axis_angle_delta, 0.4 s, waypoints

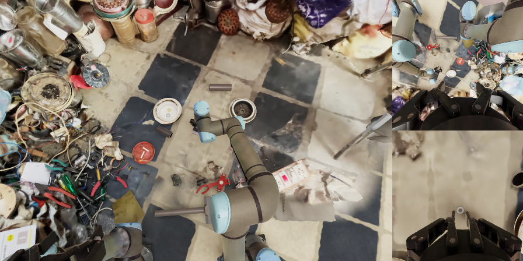R 690 -76 31, 0 0 -100, 43 90 0, 30. L 258 225 724, 47 2 -88, -3 100 1, 87. Camera 320 -19 1151, 31 -3 -95, -7 -100 0

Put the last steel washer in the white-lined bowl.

right position: -0.9 0.4 -0.8; rotation: -0.48 -0.66 -0.57 0.1; gripper: 3.1
